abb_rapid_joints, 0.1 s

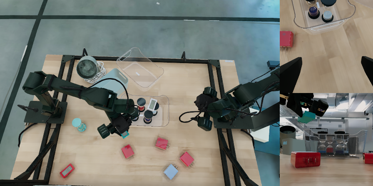R joints 29 54 56 -67 22 38, -34 -254 204, 16 53 -84, 96 -28 0, 79. L joints -8 100 78 -45 21 40, -126 73 139, -42 -30 -85, 59 -80 -1, 33. Camera -331 2 1014, 42 0 -91, 2 -100 1
T_ROB_R: MoveAbsJ [29.0,53.5,56.2,-67.4,22.3,38.5], vmax, fine, tool0;
T_ROB_R: g_MoveTo 78.7;
T_ROB_L: MoveAbsJ [-7.9,100.1,77.7,-44.5,21.5,39.9], vmax, fine, tool0;
T_ROB_L: g_MoveTo 33.2;

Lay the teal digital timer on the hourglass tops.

T_ROB_R: MoveAbsJ [28.0,53.5,56.4,-67.1,21.6,37.5], vmax, fine, tool0;
T_ROB_R: g_MoveTo 79.8;
T_ROB_L: MoveAbsJ [0.7,104.0,86.2,-51.2,23.6,45.6], vmax, fine, tool0;
T_ROB_L: g_MoveTo 0.0;
